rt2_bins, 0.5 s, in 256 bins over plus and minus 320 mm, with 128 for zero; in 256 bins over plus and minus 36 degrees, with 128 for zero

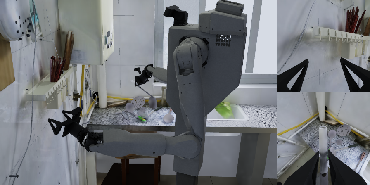R 532 -459 328, 62 -32 -72, -47 -88 -2, 26. L 504 600 509, 92 -11 38, -12 -99 0, 89. Camera -289 1618 1078, 34 -88 -34, -93 -36 0

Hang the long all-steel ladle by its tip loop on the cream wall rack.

0 137 181 140 117 124 200 255 128 128 128 128 128 128 3
